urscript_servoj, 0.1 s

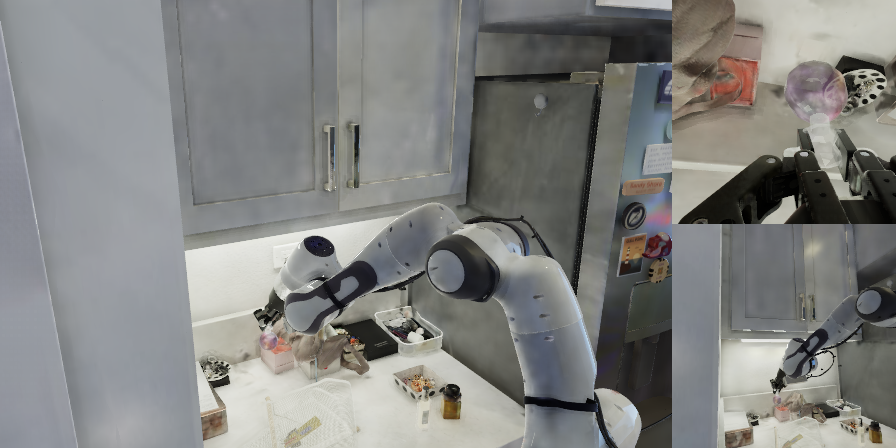R joints 4 25 5 -104 -11 166 10, 782 128 193, 60 8 -80, -12 99 0, 22. Camera -325 714 851, 77 -56 -30, -59 -81 0
servoj([0.0753, 0.4409, 0.0849, -1.8098, -0.1996, 2.9053, 0.1708])
rq_move(191)

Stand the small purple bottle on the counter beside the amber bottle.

servoj([-0.0249, 0.1356, 0.1096, -2.2645, -0.1283, 2.9761, 0.1013])
rq_move(255)
